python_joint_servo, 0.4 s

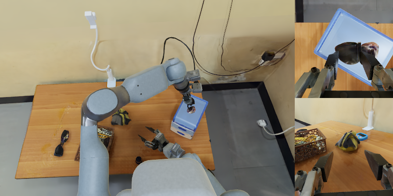R joints -76 70 5 111 9 -10 -18, 427 51 102, 68 71 -21, 72 -69 0, 59. L joints 139 91 -97 -60 -68 42 48, 532 -202 212, 0 -37 -93, -100 2 -1, 38. Camera -9 46 1216, 50 -3 -87, -7 -100 -1
right.servo_j([-1.335, 1.217, 0.094, 1.939, 0.151, -0.170, -0.311])
right.gripper.move(0.059)
left.servo_j([2.420, 1.596, -1.688, -1.053, -1.183, 0.734, 0.839])
left.gripper.move(0.038)

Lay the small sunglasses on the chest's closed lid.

right.gripper.move(0.060)
left.servo_j([2.474, 1.596, -1.717, -1.043, -1.150, 0.736, 0.823])
left.gripper.move(0.034)
